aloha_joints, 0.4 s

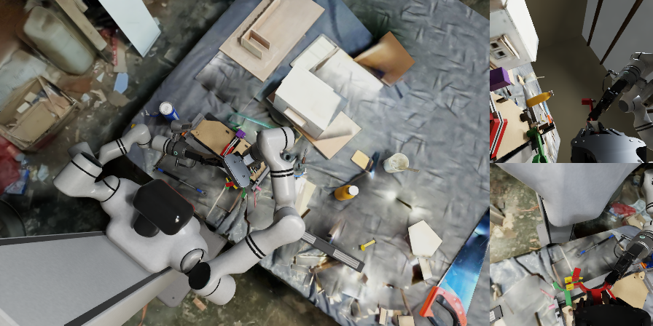R joints 88 74 -121 -58 -67 -108 70, 295 -71 242, -27 22 -94, 32 94 13, 25. L joints 2 -106 116 90 41 55 -131, 279 -23 219, 31 -93 18, -44 3 90, 14. Camera 179 -200 1321, 14 11 -98, 63 -78 0
[0.041, -1.857, 2.026, 1.569, 0.710, 0.960, -2.292, 0.22, 1.537, 1.294, -2.120, -1.011, -1.176, -1.885, 1.214, 0.38]

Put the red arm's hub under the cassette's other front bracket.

[0.041, -1.857, 2.026, 1.570, 0.710, 0.960, -2.292, 0.00, 1.591, 1.275, -2.114, -0.908, -1.169, -1.949, 1.164, 0.37]
